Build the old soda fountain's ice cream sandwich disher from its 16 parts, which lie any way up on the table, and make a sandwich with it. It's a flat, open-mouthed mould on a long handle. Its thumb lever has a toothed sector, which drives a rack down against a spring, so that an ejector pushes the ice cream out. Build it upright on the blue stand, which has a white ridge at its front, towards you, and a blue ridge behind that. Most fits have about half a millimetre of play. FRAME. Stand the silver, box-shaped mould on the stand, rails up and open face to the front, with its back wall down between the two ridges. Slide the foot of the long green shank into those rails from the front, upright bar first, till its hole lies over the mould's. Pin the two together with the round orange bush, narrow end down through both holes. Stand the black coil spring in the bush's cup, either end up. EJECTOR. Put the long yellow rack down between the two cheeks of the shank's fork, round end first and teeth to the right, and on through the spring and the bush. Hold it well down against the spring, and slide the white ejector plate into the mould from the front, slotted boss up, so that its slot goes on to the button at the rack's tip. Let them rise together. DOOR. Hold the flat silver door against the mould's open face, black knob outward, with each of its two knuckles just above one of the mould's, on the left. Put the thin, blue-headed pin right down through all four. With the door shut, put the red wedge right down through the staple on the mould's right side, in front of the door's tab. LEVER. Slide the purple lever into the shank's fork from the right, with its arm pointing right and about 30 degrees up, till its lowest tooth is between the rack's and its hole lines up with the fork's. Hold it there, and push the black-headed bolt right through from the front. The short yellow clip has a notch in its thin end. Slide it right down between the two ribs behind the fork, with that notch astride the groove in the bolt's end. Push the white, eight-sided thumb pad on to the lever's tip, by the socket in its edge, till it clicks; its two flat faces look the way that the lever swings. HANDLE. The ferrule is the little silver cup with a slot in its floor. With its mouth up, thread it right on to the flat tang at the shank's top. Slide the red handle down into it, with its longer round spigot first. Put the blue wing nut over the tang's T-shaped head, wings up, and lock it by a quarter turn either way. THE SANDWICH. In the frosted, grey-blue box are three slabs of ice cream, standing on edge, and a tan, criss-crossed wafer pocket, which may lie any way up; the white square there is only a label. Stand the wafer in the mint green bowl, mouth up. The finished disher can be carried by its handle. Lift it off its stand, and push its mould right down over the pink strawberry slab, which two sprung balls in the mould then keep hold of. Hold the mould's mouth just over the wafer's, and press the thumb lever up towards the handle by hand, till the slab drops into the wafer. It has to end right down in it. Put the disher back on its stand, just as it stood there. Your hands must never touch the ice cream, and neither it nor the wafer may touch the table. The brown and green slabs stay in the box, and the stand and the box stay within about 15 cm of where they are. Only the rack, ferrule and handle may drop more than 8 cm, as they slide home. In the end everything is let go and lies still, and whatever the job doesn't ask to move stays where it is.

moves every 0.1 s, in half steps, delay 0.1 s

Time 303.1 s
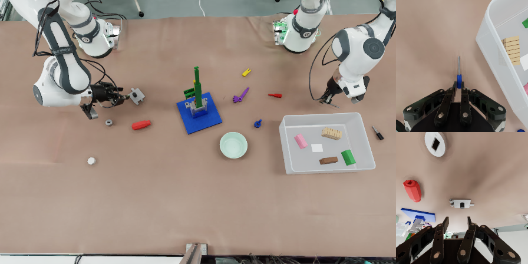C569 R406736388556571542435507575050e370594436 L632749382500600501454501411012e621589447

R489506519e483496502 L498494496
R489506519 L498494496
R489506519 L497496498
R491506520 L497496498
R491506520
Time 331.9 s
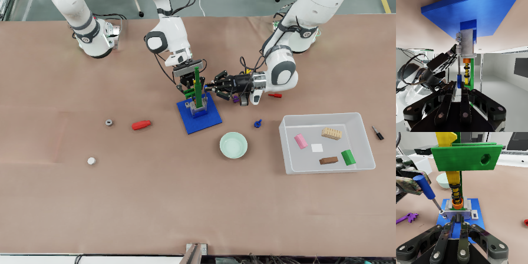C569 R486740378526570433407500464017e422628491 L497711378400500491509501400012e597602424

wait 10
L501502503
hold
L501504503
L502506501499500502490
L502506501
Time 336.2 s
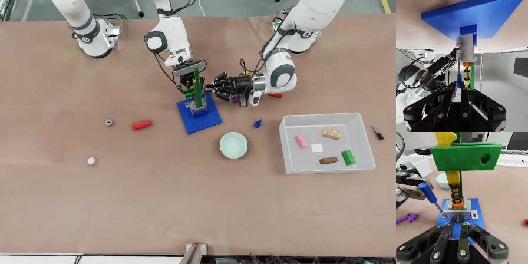C569 R486740378526570433407500464017e422628491 L498714379400498490510501400012e596605421

L501514498
L501516498
L501518498
L501518498
L500520500
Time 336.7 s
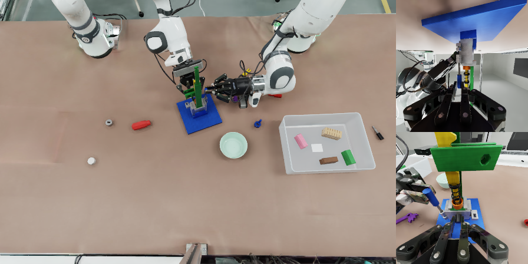C569 R486740378526570433407500464017e422628491 L498717379401497490510501401012e595607419

L500526500
L498530499
L498534499
L498536499
L498532499
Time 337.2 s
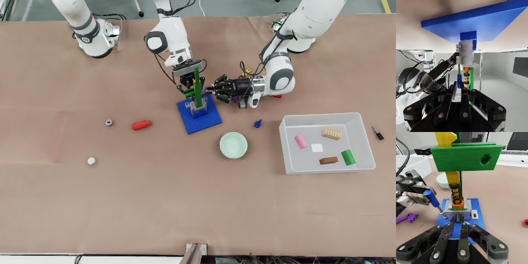C569 R486740378526570433407500464017e422628491 L498719379401497490510501401012e594609417

L500522500
L500512500
L500504500
hold
hold
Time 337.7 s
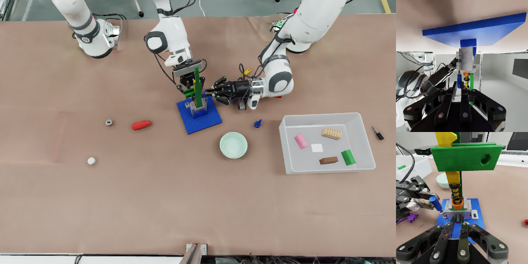C569 R486740378526570433407500464017e422628491 L497722379401497490510501401012e594611415

hold
L500502500
L500504500
L500506500
L501508498
L501512498
L501516498
L501520498
L501520498499500502490
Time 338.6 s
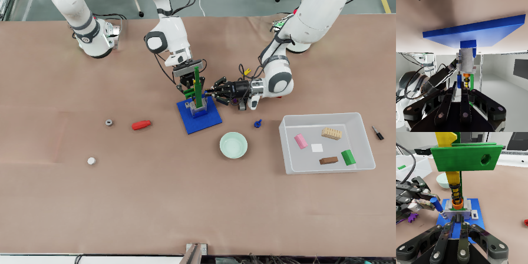C569 R486740378526570433407500464017e422628491 L497723379400498490510501400012e593612415

L501518498
L501514498
L501510498
L501504498
hold
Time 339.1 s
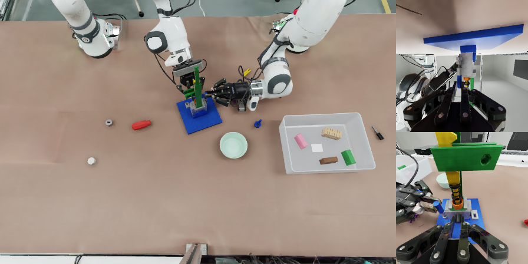C569 R486740378526570433407500464017e422628491 L497726379400498490510500400012e593613413

hold
hold
hold
hold
hold
hold
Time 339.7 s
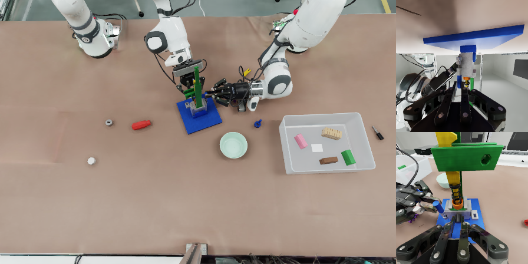C569 R486740378526570433407500464017e422628491 L497726379401497490510500400012e593614413

hold
hold
L501502498500500500514
L500500500500500500514
L500500500500500500514
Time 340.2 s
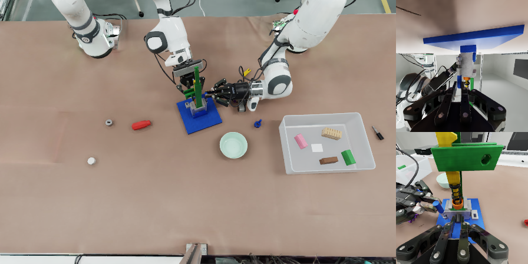C569 R486740378526570434407500464017e422628491 L497726378401497490510500400019e593614412

L501500503500500500507
L500500507
L500498512
L500496512
L500496512
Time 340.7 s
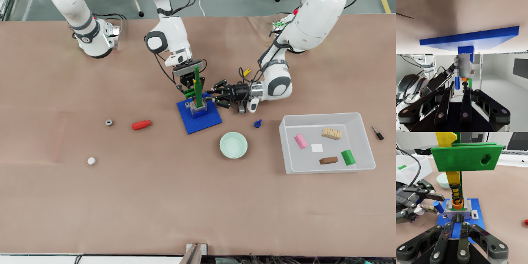C569 R486740378526570434407500464017e422628491 L497726378401497490510499400026e593615412

L500496512
L500496512
L500496512
L500496512
L501496510
L501496510
L502496508
L504496509
L504496509
R500500500500500500526 L502496508
R500500500500500500526 L503496506
R500500500500500500526 L502494504
R497500498500500500517 L502494504
R491504495 L502494504
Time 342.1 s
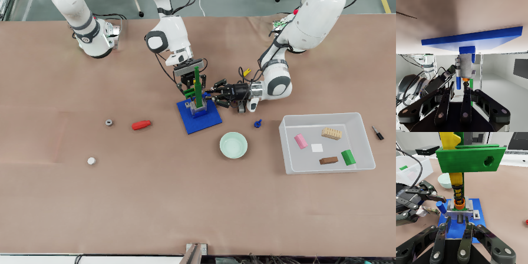C569 R487740379527570434407501463043e421628491 L497726378401497490510500400026e592615412

R490506494 L502494504
R490506494 L502494504
R490506494 L502494504
R490506494 L502494504
R490506494 L503494502
R490506494 L502494501
R490506494 L503494499
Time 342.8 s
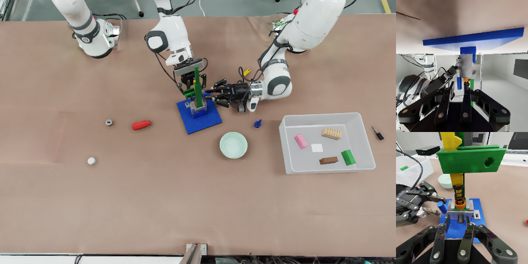C569 R487740379527570434407501463043e421627491 L497727379400497490510500400026e592615412

R490506494 L503492499
R491506495 L503492499
R496504495 L503492499
R499502495 L503492499
L503492499
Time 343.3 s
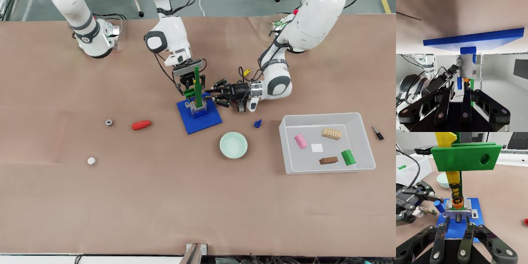C569 R486740379526570434407501464043e421627491 L497727379400497491509500400026e592615412

L503492499
L503494499
L501496498
hold
hold
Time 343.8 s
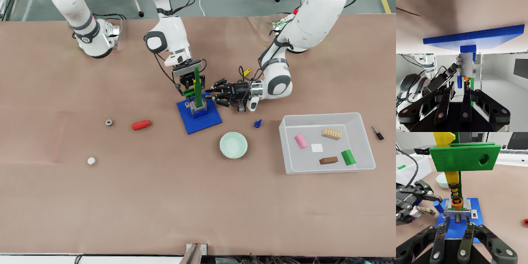C569 R486740378526570434407501464043e421627491 L497726379400497491509500400026e593614412

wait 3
R502498501 L505502499
R501496503 L512502500
R500492507 L530502501
R497486512 L546502501
R496480519 L569500506501500498500
R493474524 L584500508
R489472523 L592498510498502492500
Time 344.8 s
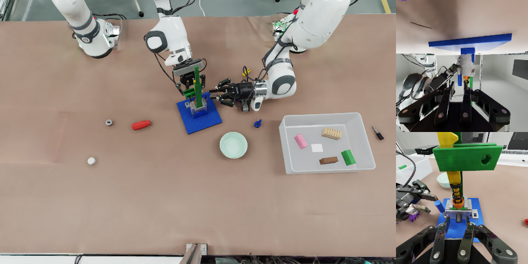C569 R486740379527570434407500463043e421627492 L505727379401498490510501400026e596613413

R484472523 L593496511498502487500
R484476519 L591494512497504482500
R485480514 L587492514499506478500
R486484512 L591494514498506471506
R487486511503506499500 L597494513499506469506
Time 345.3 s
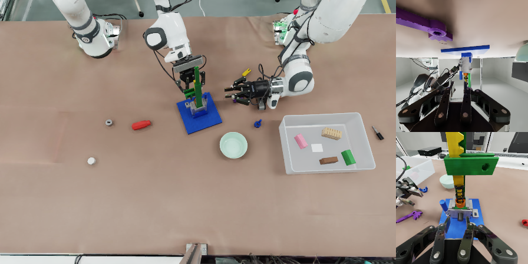C569 R486738381527569433408499462043e420627494 L522727381401507493507499400026e602607417

R487486511503506499500 L606494513498506464510
R487488511503506499500 L610494514499508462505
R487488511503506499500 L610494514498508460508
R487490511504506500500 L605492511497506461505
R487490511503506499500 L598492511497506461508
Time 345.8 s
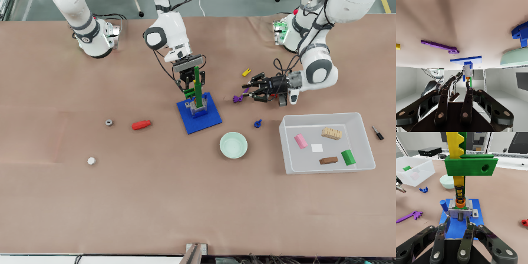C569 R486737381527569433408499462043e420627495 L542728384405530498502498400040e609597429

R487490511503506499500 L592494510497506461500
R488490509503506499500 L587496510497506461507
R486488508503506499500 L585496506497506461500
R486488508503506499500 L586498507497506461506
R486488508503506499500 L589500506497508459500
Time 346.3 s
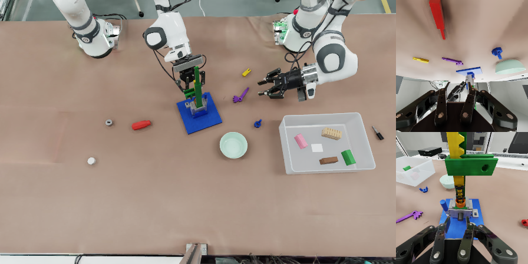C569 R486737381527569433408499462043e420627495 L558729387415553503496498400047e614590443

R488490509503506499500 L594504506498508457500
R488490509503506499500 L596506506496508456500
R489492510505506499500 L595510505495506458500
R489492510505506499500 L593512504495506458500
R490492508505506499500 L583512505496504463500
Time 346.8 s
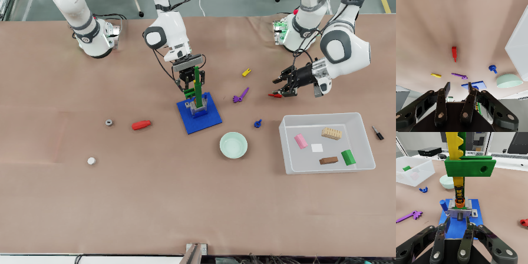C569 R486737381527569433408499462043e419627495 L576733390434575507489499401050e617587454

R490492508504506498500 L575512502496504467500
R490492508504504498500 L560510501496504475500
R490494508504504498500 L548508498498504480500
R492494509504504498500 L535504495496502486500
R492492509504504498500 L527500493497502489500
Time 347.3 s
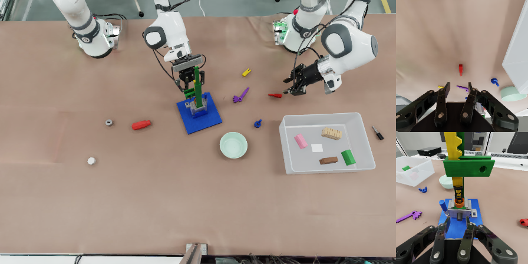C569 R485737381527569433407499462043e419627495 L587736392447584508486501401050e618586458

R494492510504504498500 L519498491496502491500
R494492510504504498500 L515496490498500492500
R494492510504504498500 L510494487497500494500
R492492509504504498500 L507492488
R493492508504504498500 L505492487
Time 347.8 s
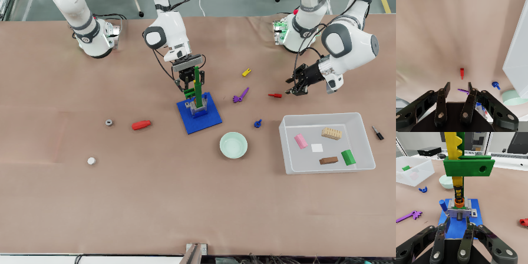C569 R485737381527569433407499462043e419626495 L589737393449586509486501401050e618586458

R493494508504504498500 L504492489
R494494506 L504492489
R494494506 L504492489
R494494506 L504490489
R494494506 L504490489
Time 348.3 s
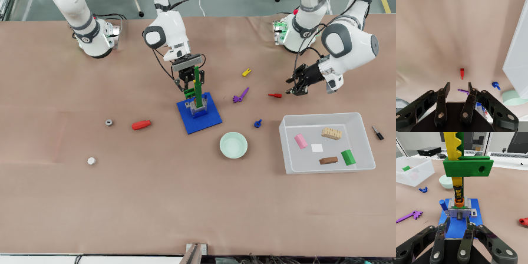C569 R485737382527569433407499462043e419626495 L589737392450586509486501401050e618586458

R494494506 L503490488
R494494506 L503492490
R495496504 L502494492
R495498504 L502496492
L502496492
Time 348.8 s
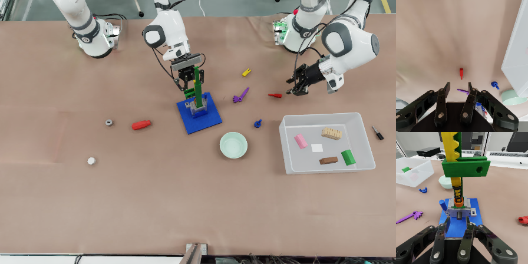C569 R485736382527570433407501464043e418625495 L589737392450586508486501401050e618586459

L502496492
L502496492
L502496492
L501496494
L501496494
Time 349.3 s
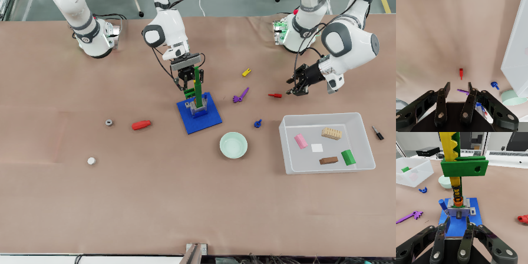C569 R484736383526570433407501464043e418625495 L589737392451587508486501401050e618586459

L500496496
L502498497
hold
hold
hold
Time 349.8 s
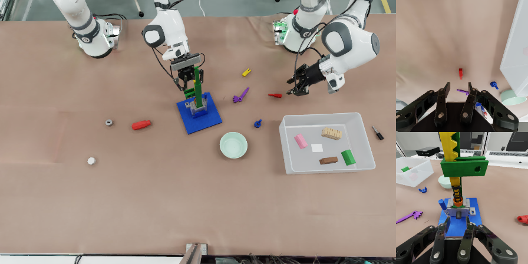C569 R484736383526570433407500464043e418625495 L589736391451587507486500401050e618586459

hold
L498504499500500500494
L497510498500500500494
L492522498500500500495
L488536497
L484550500
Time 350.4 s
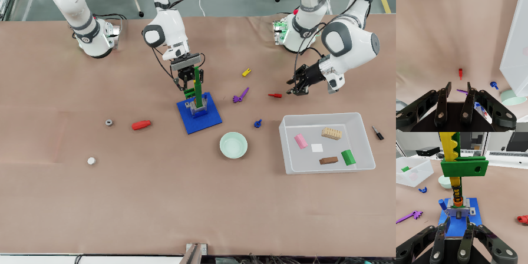C569 R484736383526570433407500464043e418625495 L589737391451587507486500401044e618586458

L481562501
L479572499
L479574499
L478572494
L479568488
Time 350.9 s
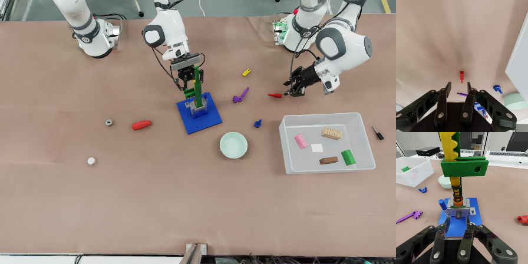C569 R484736383526570433407500464043e418625495 L588744393451587507486500401044e616587452

L481560484
L484556484
L486548485
L488542486
L488534486
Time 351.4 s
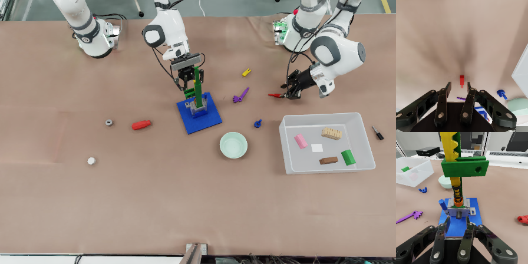C569 R484736383526570433407500464043e418625495 L586749393451587508486501401044e614589445

L489530487
L489526487
L489526487
L491526488
L490526489
L490526489
L490526489
L490526489
L490526489
L492526490
